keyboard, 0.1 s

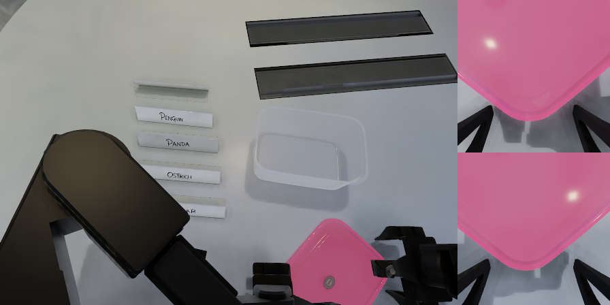R 336 539 -23, -18 98 2, 0 -2 100, 95. L 97 545 -87, 18 98 -1, -1 -1 -100, 91. Camera 562, 2 92 39, 100 -2 0

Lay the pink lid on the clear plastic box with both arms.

R> f2 x1 L> f2 z2
